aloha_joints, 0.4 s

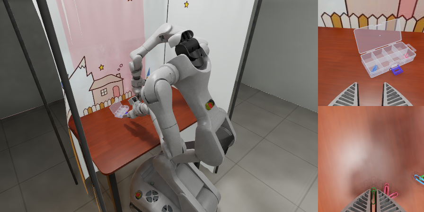R joints 56 -28 -134 -96 -89 53 -9, 471 -159 36, 0 0 -100, -91 42 0, 6. L joints 81 7 33 -142 -10 57 35, 420 27 68, 78 -10 -62, -12 -99 0, 37. Base. Camera -451 792 923, 50 -66 -56, -80 -60 0
[1.411, 0.114, 0.570, -2.484, -0.176, 0.988, 0.605, 0.31, 0.984, -0.481, -2.342, -1.676, -1.546, 0.922, -0.165, 0.05, 0.000, 0.000, 0.000]

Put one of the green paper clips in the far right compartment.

[1.411, 0.114, 0.570, -2.484, -0.176, 0.988, 0.605, 0.32, 0.988, -0.483, -2.340, -1.679, -1.543, 0.925, -0.165, 0.01, 0.000, 0.000, 0.001]
